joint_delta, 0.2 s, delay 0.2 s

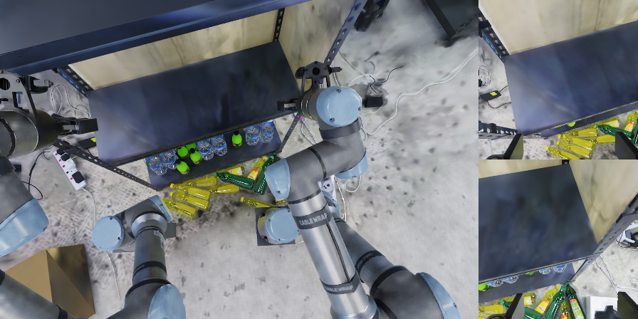R joints -68 -51 -114 -78 80 17, 366 -353 977, 48 0 -88, 4 -100 2, 88. L joints -65 -47 -86 -109 79 23, 253 220 1143, 49 2 -87, -1 -100 -3, 87. Camera 3 -151 1677, 26 -1 -97, -4 -100 0

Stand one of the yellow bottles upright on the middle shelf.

R714538360495435617500 L147487495527621325500
